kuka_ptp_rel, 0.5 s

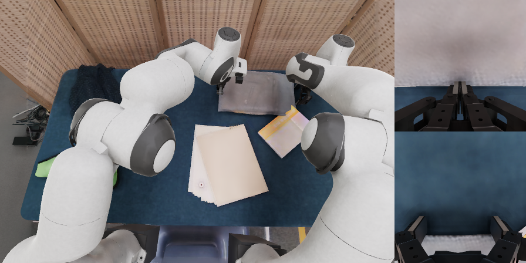R joints -12 51 -3 -82 3 133 29, 695 -426 11, -1 1 -100, -100 0 1, 74. L joints -17 54 -12 -75 12 129 14, 677 -65 35, 2 0 -100, -100 1 -2, 2. Camera 154 -17 858, 36 4 -93, 9 -100 -1

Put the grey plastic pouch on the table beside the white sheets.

R: PTP_REL {A1 0.08, A2 -0.02, A3 0.01, A4 -0.04, A5 -0.01, A6 0.02, A7 0.11}
R: GRIP(74.4)
L: PTP_REL {A1 -0.07, A2 0.11, A3 -0.01, A4 0.20, A5 0.00, A6 -0.08, A7 -0.04}
L: GRIP(0.0)
